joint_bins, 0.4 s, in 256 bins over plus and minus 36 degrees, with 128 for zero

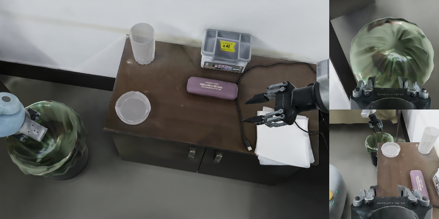R joints 51 36 -99 93 61 -5 -49, 469 -117 623, 0 67 -75, 100 0 0, 44. L joints -2 -20 70 -87 17 14 41, 419 485 345, 23 17 -96, -94 30 -17, 50. Camera 114 11 1384, 39 7 -92, 19 -98 0

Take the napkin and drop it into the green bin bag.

128 128 128 128 128 128 128 110 127 129 128 127 128 128 129 124
